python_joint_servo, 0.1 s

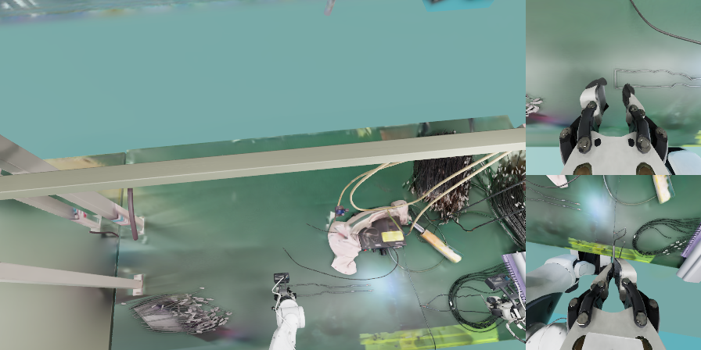R joints -59 73 66 -122 63 -15 62, 263 -386 442, 21 9 -97, 10 -99 -7, 2. L joints 69 -37 -64 -108 36 24 -66, 436 321 129, 42 -4 -90, -8 -100 0, 26. Camera 427 423 1628, 37 -6 -93, -17 -99 0
right.servo_j([-1.034, 1.269, 1.145, -2.121, 1.102, -0.269, 1.090])
right.gripper.move(0.002)
left.servo_j([1.199, -0.646, -1.114, -1.880, 0.628, 0.424, -1.159])
left.gripper.move(0.026)

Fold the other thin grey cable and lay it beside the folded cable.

right.servo_j([-1.040, 1.244, 1.242, -2.165, 1.106, -0.270, 1.075])
right.gripper.move(0.000)
